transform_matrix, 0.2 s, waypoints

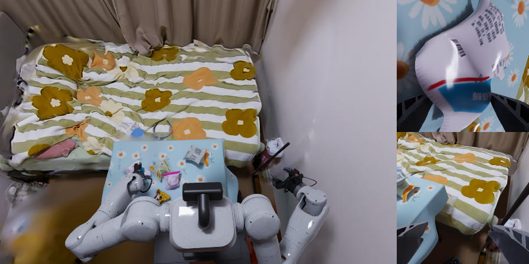R 250 -413 241, 75 31 -58, 37 -93 -2, 79. L 332 332 40, 53 1 -85, 84 15 53, 64. Camera -113 29 1383, 47 -3 -88, -3 -100 2
right matrix: 0.544 0.369 0.754 0.250 0.203 -0.929 0.309 -0.413 0.814 -0.015 -0.580 0.241; gripper: 0.079
left matrix: -0.135 0.837 0.530 0.332 0.988 0.152 0.012 0.332 -0.071 0.526 -0.848 0.040; gripper: 0.064

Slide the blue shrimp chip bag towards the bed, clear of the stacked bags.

left matrix: -0.136 0.846 0.515 0.347 0.989 0.149 0.015 0.339 -0.064 0.511 -0.857 0.041; gripper: 0.061
